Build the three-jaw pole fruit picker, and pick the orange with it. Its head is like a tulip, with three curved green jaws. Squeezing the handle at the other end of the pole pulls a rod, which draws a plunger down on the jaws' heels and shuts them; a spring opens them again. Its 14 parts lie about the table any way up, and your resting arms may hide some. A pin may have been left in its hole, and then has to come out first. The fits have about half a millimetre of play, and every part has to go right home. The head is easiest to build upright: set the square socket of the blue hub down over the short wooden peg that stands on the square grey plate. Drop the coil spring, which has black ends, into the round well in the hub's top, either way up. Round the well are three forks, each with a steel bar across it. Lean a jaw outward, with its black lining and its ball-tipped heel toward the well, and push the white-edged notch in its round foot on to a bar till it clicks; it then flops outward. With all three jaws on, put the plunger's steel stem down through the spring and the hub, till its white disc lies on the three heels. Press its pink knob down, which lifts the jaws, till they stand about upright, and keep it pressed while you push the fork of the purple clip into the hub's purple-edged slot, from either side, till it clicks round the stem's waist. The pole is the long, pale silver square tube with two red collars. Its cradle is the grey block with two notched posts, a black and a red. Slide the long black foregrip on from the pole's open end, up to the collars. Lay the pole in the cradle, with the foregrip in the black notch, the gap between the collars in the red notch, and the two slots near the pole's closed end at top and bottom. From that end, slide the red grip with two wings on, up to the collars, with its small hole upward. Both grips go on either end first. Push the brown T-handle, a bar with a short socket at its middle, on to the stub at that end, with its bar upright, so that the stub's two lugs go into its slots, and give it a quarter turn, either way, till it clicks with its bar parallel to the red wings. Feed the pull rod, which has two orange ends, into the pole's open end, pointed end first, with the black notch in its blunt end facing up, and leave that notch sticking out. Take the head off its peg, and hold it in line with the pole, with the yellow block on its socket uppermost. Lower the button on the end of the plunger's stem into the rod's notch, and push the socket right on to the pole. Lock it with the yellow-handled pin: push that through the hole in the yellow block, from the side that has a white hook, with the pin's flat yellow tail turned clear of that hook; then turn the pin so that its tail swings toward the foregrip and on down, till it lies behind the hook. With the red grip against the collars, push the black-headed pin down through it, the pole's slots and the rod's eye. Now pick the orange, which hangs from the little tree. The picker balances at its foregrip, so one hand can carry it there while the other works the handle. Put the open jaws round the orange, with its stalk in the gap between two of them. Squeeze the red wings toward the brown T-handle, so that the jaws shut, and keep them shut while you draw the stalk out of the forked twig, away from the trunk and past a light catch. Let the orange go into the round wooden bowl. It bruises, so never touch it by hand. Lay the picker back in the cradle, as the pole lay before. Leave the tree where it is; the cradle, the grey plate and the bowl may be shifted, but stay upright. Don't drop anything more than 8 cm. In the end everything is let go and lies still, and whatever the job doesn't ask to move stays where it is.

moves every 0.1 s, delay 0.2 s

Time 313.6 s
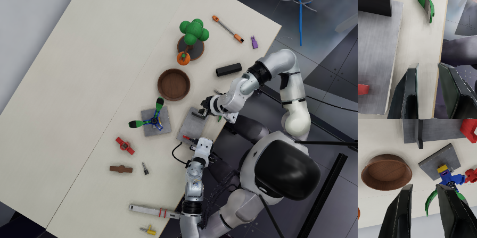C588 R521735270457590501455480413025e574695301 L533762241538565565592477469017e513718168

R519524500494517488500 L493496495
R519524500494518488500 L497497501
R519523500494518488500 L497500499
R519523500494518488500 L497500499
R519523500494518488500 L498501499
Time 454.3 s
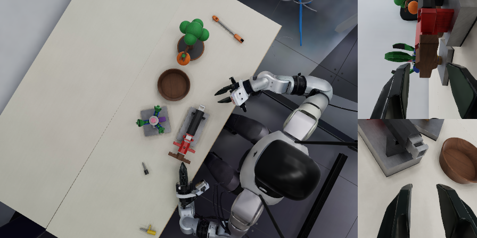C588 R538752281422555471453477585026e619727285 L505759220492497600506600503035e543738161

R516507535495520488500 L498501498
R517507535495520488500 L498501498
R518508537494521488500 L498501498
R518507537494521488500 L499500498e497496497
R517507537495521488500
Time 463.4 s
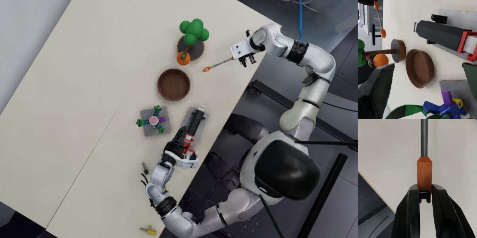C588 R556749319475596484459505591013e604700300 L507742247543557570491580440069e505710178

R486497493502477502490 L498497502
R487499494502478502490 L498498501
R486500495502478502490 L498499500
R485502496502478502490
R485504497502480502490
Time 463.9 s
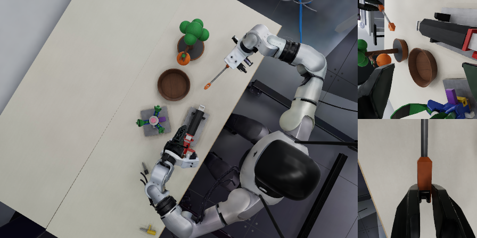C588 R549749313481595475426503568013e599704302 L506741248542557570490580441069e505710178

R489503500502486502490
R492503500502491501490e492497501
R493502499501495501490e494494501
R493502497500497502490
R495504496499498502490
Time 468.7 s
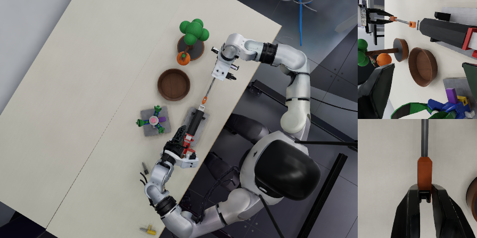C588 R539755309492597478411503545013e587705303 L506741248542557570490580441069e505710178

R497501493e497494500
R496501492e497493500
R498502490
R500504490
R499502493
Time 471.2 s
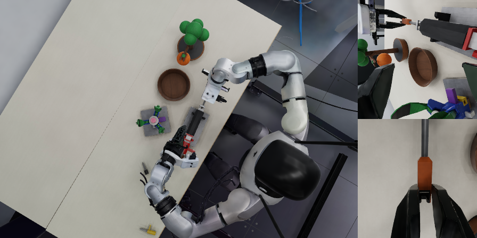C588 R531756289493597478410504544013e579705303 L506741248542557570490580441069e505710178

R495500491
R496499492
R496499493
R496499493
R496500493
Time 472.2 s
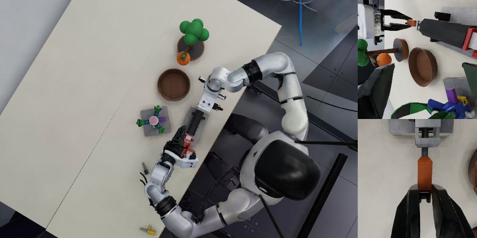C588 R528756283494597478410504544012e575706301 L506741248542557570490580441069e505710178

R498499499501499499490
R496500498503499498490
R496500496502500498490
R497501496
R499501498
R498501497
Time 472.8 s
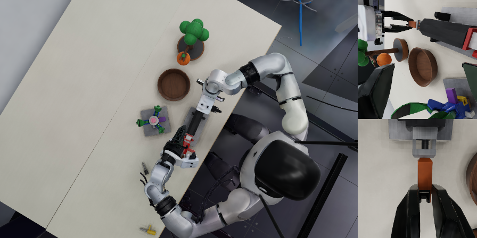C588 R527755281495598479410505543012e572706301 L506741248542557570490580441069e505710178

R498501495
R498501496
R497500496
R496500494
R497500496
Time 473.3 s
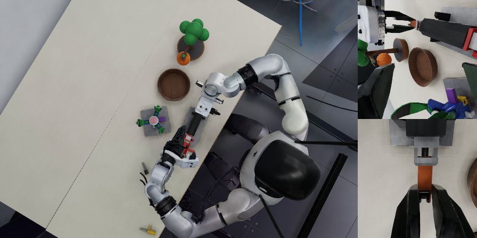C588 R526755279496598479410506543012e570706300 L506741248542557570490580441069e505710178

R497500496
R497499495
R497499496
R498499499
hold
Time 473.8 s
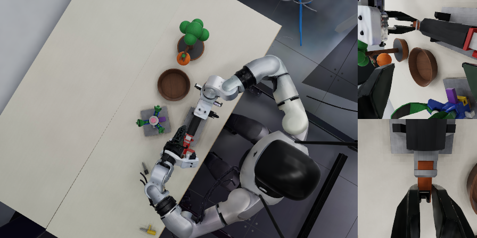C588 R525756276496598480410506543012e569707299 L506741248542557570490580441069e505710178

hold
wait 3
R499499500501500501514 L507493495501494495460
R499500500501500501509 L514487491502487490460
R500500499500499500506 L518484491503483487474
L517483496504483486493
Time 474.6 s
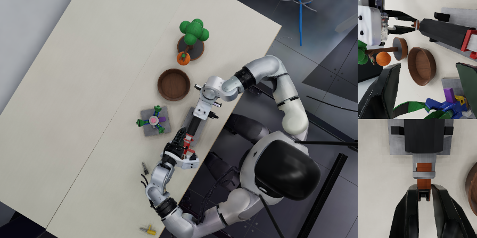C588 R525755276495598480410505544018e568706299 L507740246540556572495580440046e506709176

R501493501 L513485498504482486500
R502486503 L510488497504482486500
R502481505 L507491497504481486500
R502480503 L506492498504482486500
R502487501 L504494498504482486500
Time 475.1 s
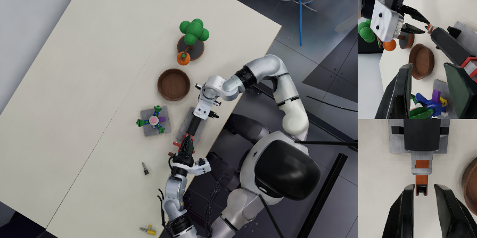C588 R525752277495598481410504543021e568705299 L513734243528547584527580446030e515700164

R502494500 L502495498503481486500
R502499500 L501498498502481485500
L501501498502481485500
L499503498502481485500
L498505497502480485500
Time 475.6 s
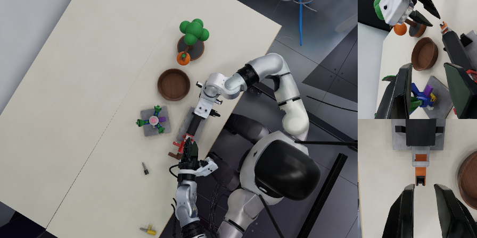C588 R525748278495598481410504543021e569702300 L515731243512538592555575462030e521691161

L496506497501480484500
L495508498501480484500
L493509498501481484500
Re500494500 L493511498501481485500
Re500494500 L492512499500481485500
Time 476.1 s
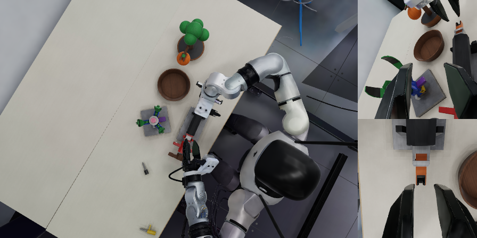C588 R525748278495598480410504543021e569702300 L513730244492533594577562485030e522688161

L492513500500481485500
R501503500 L490513501500481485500
L489513501500481485500
L487514501500481486500
L486516501500481486500
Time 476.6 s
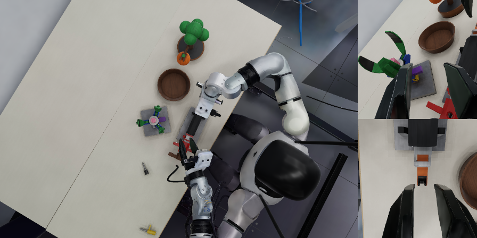C588 R525748278496598480410505543021e569701300 L509733246472534590589544511030e519694161

L485518502500481486500
L483518502500481486500
L480519503499481487500
L479520503499481487500
L479522504499482487500
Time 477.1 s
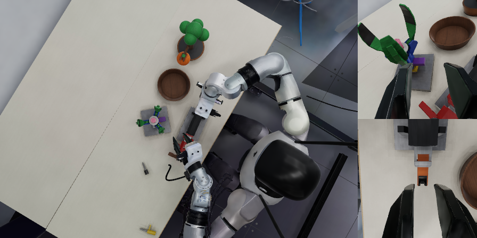C588 R525748278496598480410505543021e569701300 L502737249456538581590523538030e514706165

L479522503499483488500
L484517502499487492500
L487514501499491494500
L489511502499494496500
L490509503500495497500
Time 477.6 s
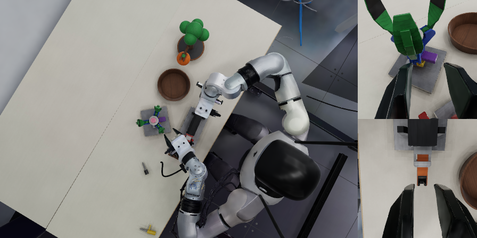C588 R525748278496598480410505543021e569701300 L494744252445546570581507559030e510716172

L492508503500496498500
L493507502500496498500
L494505503500497498500
L494505503500497498500
L494505503500497499500
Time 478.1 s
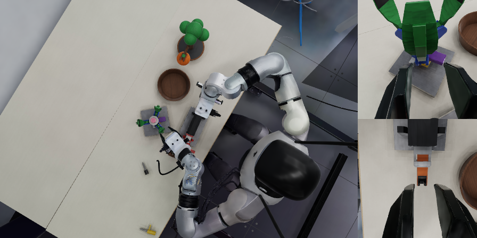C588 R525748278496598480410505543021e569701300 L489747254443550565576503565030e509719175

L496504502
L499502501
hold
hold
hold
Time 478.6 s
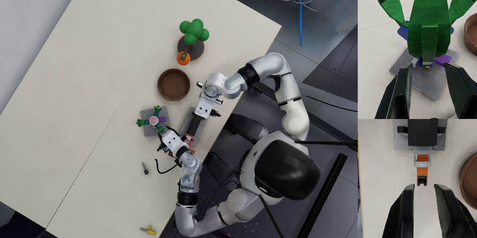C588 R525748278496598480410505543021e569701300 L487749254442551563574501568030e509720176

L501499502
hold
hold
hold
hold
L497502503501500499500
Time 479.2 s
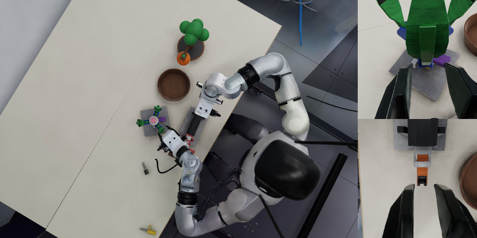C588 R525748278496598480410505543021e569701300 L488749255441551563574502567030e508720177

L493504506502500499500
L489506507502500498500
L489506506
L490506505501499499500
L493504504
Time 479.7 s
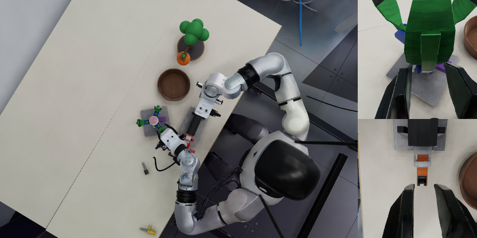C588 R525748278496598480410505543021e569701300 L486750257442550565574499567030e508721178

L494504503
L494503504
L493504505
L493503504
L495503501
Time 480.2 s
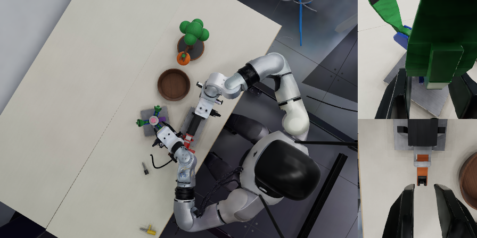C588 R525748278496598480410505543021e569701300 L483752259442550565574498567030e508722180

L498501500
L499500500501500500477
L499500500501500500477
L499500500500500500488
L499500500500500500488
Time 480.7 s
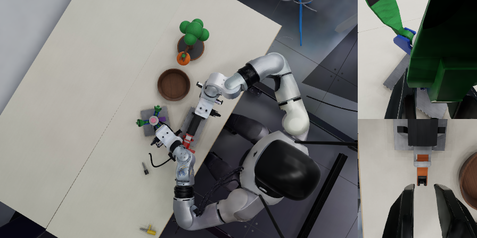C588 R525748278496598480410505543021e569701300 L482752260442550565574498567020e508723181

L499500500500500500488
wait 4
R498498498503495505508 L499490500
R496497496505489511508 L499479500
R495496493507485514505 L501470500
R495496492507483516500 L501466501
R495496492507483515500 L504471499501504499490
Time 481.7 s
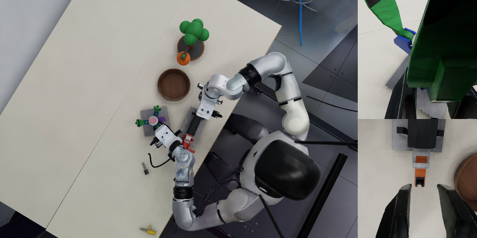C588 R525748277490598483407497537028e570700300 L482749259442550564574499567020e507721181

R495496492508483515500 L506476498501508499490
R494496492508483515500 L510485497502514499490
R496498492508483515500 L513491497503518499490
R496498492508482514500 L514495496503520499490
R496498491508482514500 L514495496503521500490
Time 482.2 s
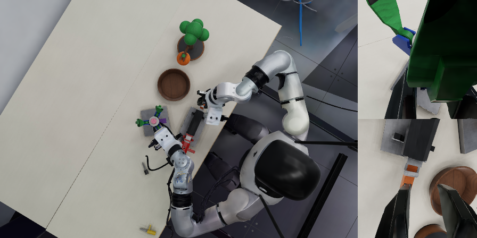C588 R522746274471595490405473512028e574700301 L484740258451551571581497559020e507714177

R496498492508482513500 L513495496503521500490e509494485
R497498492508483513500 L513495496504521500490e508495487
R496498491509482513500 L511494495504520500490
R497498490509482513500 L509494494503520501490
R497498491509482513500 L510494495504520500490
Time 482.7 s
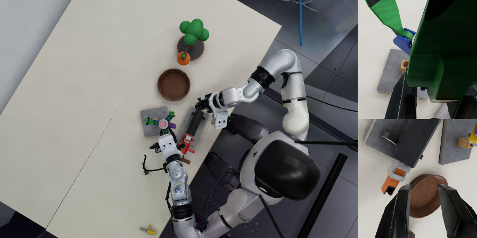C588 R520744271454589492413454484028e578700302 L492741254478550584595492530020e510711170

R498498491509482512500 L511496494503520500490
R497498491509482512500 L511497493503520500490
R498499490510482512500 L511498492503520500490
R498499491510482511500e505507501 L511499492502519500490
R498499490511482511500 L511499492502519500490
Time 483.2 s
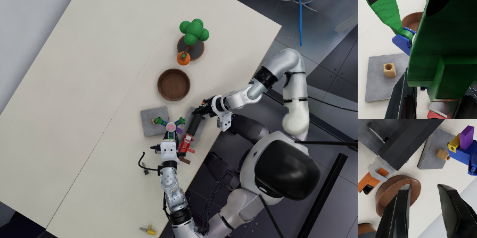C588 R518742268440579490431442456028e580700303 L498739251506546588600490498020e511709168

R496496491511483512500 L506499495502513500490
R494494492512483513500 L502498498502506500490
R497498492512483511500 L499497500
R497498493513484510500 L499497500
R497498492513484510500 L499497500
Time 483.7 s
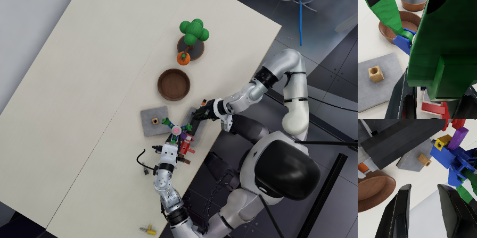C588 R516741264430570484457442432028e581701303 L502740247524545586597490478020e511709168

R496498492513484510500 L499497500
R497498491514484509500 L499498500
R497498491515484509500 L499498500
R497498491515485508500
R497499491516485508500
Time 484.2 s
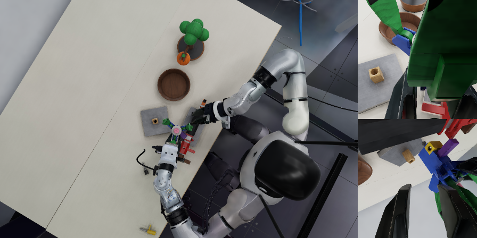C588 R514739261424562480484453414028e580700303 L502740247524545586597491478020e511709168

R496499491516486508500
R496499492517487508500
R497499493517488507500
R497499494516490506500
R498500496513493504500e493503498
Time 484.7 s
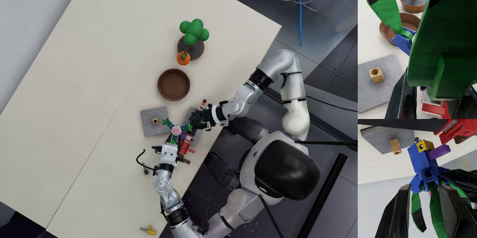C588 R511737257421557477511477403028e576699302 L501739247524544586597490478020e511709168

R498500496512494504500e493503498
R496497496513494505500
R496497495513494505500
R498499498508496503500
R500502501504499500500
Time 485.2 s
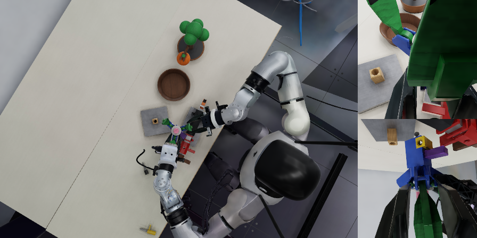C588 R510736254420556479522495403028e572698301 L501739247524544587597490478020e511709168

R500502502
hold
R501502501
R501502501
R501502500
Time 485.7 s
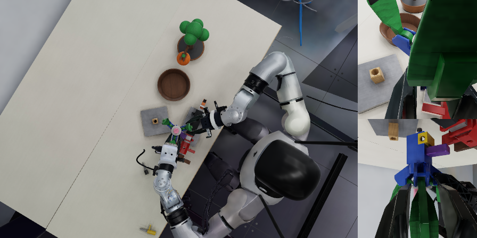C588 R510736254419555480524501403028e571698300 L501739247524544587597490478020e511709168

hold
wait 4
R496504498501499501500
R492507497501498501500
R489507498502498502500
R491503501
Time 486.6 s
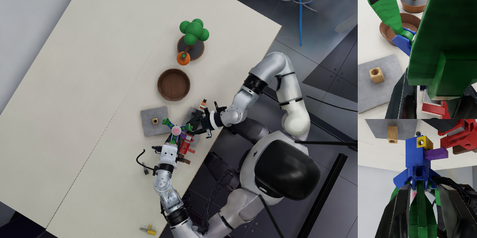C588 R509737253420556480525501403028e570698300 L501739247524544586597490478019e511709168

R493503501
R493503500
R492503499
R491503499
R492503499
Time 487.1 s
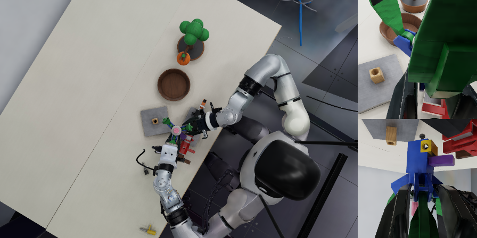C588 R506740253420556480526502403028e567700299 L501739247524544586597490478018e511709168

R494502500
R496500501
R497499501
R498498500501499501478
R499498500501499501478
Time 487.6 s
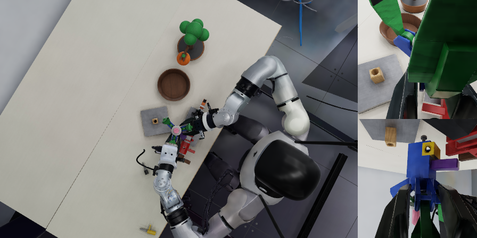C588 R504741252420556480526502403028e565701298 L501739247524544586597490478018e511709168

R499498500501499501489
R499498500501499501491
R499498500500499501491
R499498499500500501491
R499498499
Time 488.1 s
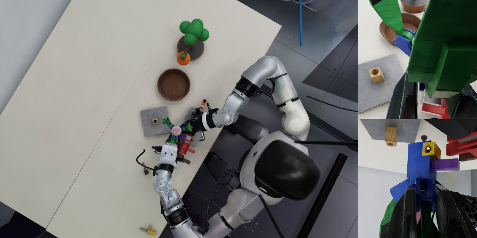C588 R504741252420556480526503404017e565701298 L501739247524544587597490478018e511709168

hold
hold
hold
L500500500500500500514
L501500500500500500508
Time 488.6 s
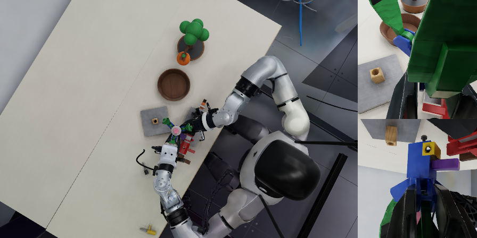C588 R504741252420556480526503404017e565701298 L501739247524544587597491478018e511709168

hold
hold
hold
hold
hold
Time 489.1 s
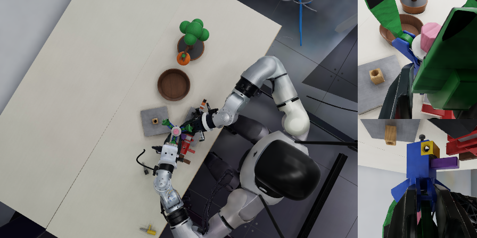C588 R504741252419556480526503404016e565701298 L502739247524544587597491478026e511709168

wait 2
L497496491
L495492483
L494489481
L496491489
L496492492
L496493491
L496494490
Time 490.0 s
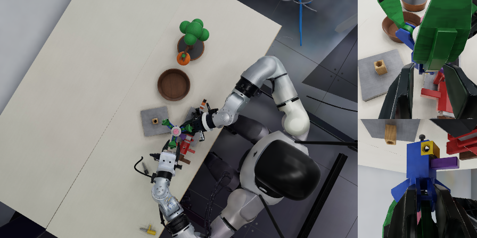C588 R504741252419556480526503404016e565701298 L500736241524544586597490478026e514705165

L496494491
L496494493
L496495493
L497496493
L496496493
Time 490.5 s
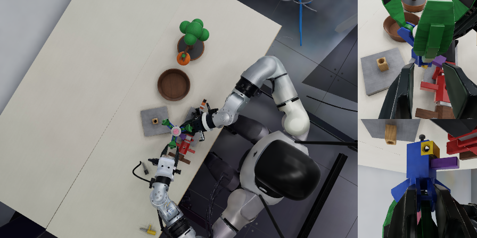C588 R504741252419555480526503404016e565701298 L499734238524544586597490478026e515702163

L497497496
L497498498
L498500498
L498500498
L498500499
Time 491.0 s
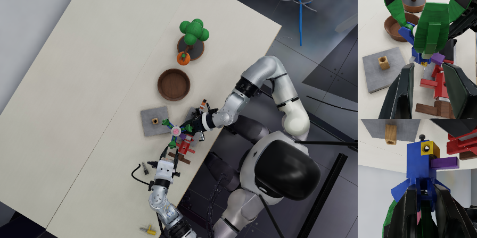C588 R504741252419555480526503404016e565701298 L499733236524544587597491477026e516700163

L498500499
hold
hold
hold
hold
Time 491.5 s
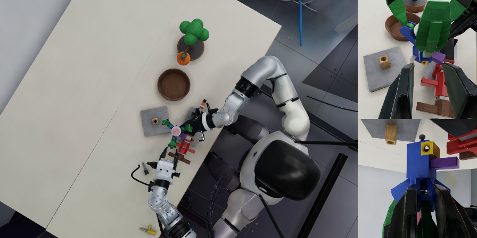C588 R504741252419555480526503404016e565701298 L498733236524544587597491478026e516701163

L510507507500505498540
L520514515500509497540
L528520520500512498530
L531522521499513499510
L531520521500513500500
